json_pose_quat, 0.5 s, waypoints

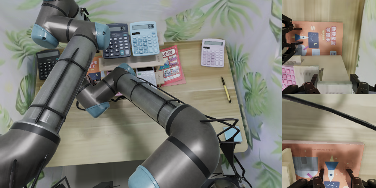R 558 245 27, 31 1 -95, -4 100 0, 44. L 682 180 179, 0 -22 -98, 100 4 -1, 66. Camera 192 27 922, 31 -3 -95, -9 -100 0
{"right": {"position": [0.558, 0.245, 0.027], "rotation": [0.158, -0.022, 0.987, 0.004], "gripper": 0.044}, "left": {"position": [0.682, 0.180, 0.179], "rotation": [0.078, 0.687, 0.718, -0.079], "gripper": 0.066}}

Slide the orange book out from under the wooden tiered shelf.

{"right": {"position": [0.559, 0.245, 0.017]}, "left": {"position": [0.683, 0.180, 0.179], "rotation": [0.079, 0.687, 0.718, -0.079], "gripper": 0.026}}
